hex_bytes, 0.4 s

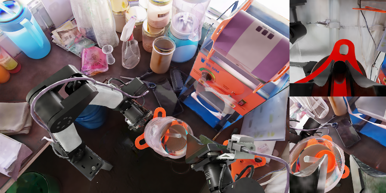R 144 572 112, -12 23 97, 92 39 3, 38. L 47 721 148, 69 35 -63, 66 3 75, 17. Camera 798, 0 92 38, 100 0 0

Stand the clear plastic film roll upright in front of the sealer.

7F78008007F68067FB900800800800800800800FFF
